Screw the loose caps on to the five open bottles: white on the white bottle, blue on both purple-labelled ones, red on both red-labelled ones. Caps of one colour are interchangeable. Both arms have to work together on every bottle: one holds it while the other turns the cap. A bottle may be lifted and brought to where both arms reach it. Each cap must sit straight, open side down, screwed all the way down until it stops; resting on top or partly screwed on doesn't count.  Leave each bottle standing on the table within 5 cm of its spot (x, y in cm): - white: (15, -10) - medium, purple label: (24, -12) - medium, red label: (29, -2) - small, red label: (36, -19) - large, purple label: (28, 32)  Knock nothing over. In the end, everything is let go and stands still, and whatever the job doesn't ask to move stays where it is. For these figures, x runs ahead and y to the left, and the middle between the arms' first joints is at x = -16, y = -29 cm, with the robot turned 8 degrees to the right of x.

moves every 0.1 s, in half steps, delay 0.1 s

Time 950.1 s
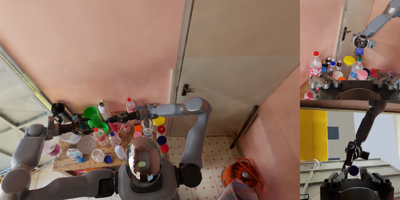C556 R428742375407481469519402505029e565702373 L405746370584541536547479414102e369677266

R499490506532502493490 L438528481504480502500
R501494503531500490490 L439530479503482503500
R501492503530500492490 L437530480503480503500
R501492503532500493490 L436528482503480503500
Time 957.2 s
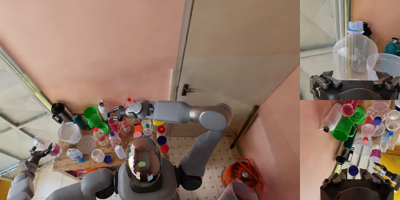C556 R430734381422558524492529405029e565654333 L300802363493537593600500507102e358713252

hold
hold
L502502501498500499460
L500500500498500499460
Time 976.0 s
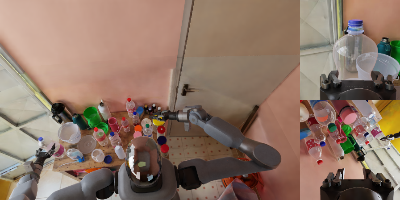C556 R496745385413542526454454424044e624697303 L310802361494537593600501507075e360707249

R507496503
hold
hold
hold
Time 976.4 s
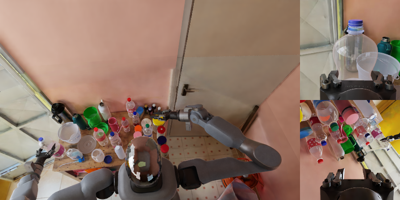C556 R497745386413543526455455423044e624698302 L310802361493537593600501507075e360709248

L499500502501500498528
L500500500500500500528
L500500500500500500523
L500498500500500500507
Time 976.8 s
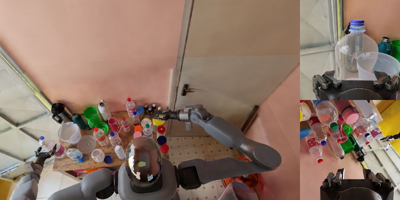C556 R497745386413543526455455423044e624698302 L309802361493537593600500507098e360709248

hold
hold
hold
hold
hold
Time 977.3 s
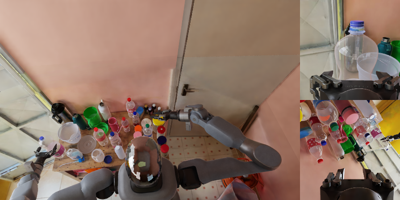C556 R497745386413543526455455423044e624698302 L309802361493537593600500507102e360709248

hold
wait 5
L503490475
L503480451
L500476438
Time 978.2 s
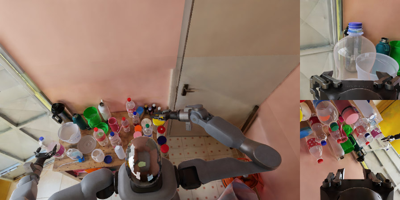C556 R497745386413543526455455423044e624698302 L310800358494537593600500506102e362708246

L504480447
L504486467
L503460470
L503430469e539474454
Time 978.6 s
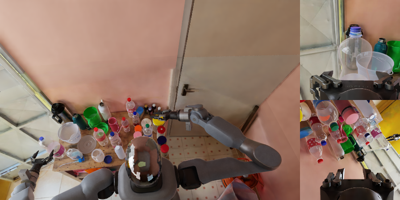C556 R497745386413543526455455423044e624698302 L311796348494537593600500507102e366703240

L497448477e529484465
L503484499
L506502507
L500500504
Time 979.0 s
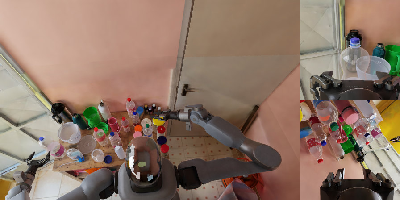C556 R497745386413543526455455423044e624698302 L310788345493537593600501507102e371700235

hold
hold
hold
hold
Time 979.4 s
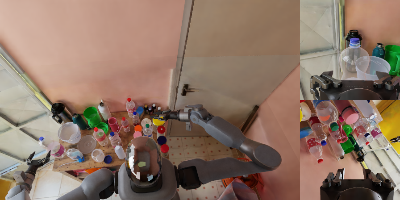C556 R497745386413543526455455423044e624698302 L311788345493537593600500507102e371700235

hold
hold
hold
hold
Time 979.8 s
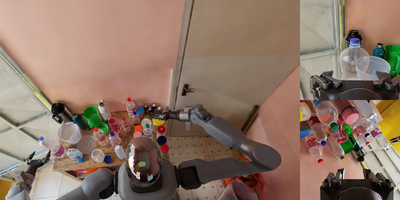C556 R497745386413543526455455423044e624698302 L310788345493537593600500507102e371700235

hold
hold
hold
hold
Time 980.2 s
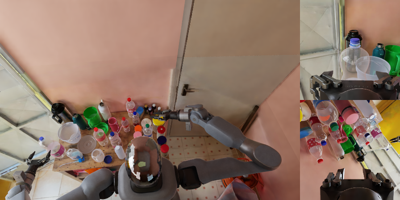C556 R497745386413543526455455423044e624698302 L310788345493537593600500507102e371700235

done
